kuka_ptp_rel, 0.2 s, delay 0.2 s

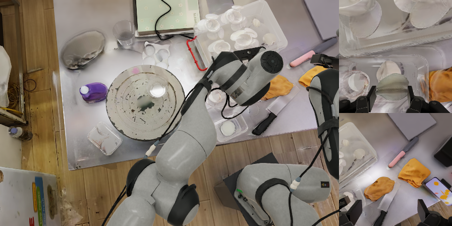R joints -31 -49 -21 -153 -18 124 4, 234 -624 351, 24 -24 -94, -71 -71 0, 89. L joints -58 67 -20 -40 26 110 -56, 364 -442 104, 15 -6 -99, -31 -95 1, 56. Camera 143 -4 1302, 20 -11 -97, -47 -88 0

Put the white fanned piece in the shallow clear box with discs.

R: GRIP(89.6)
L: PTP_REL {A1 -0.12, A2 -0.16, A3 0.15, A4 -0.25, A5 0.19, A6 0.07, A7 -0.30}
L: GRIP(54.2)
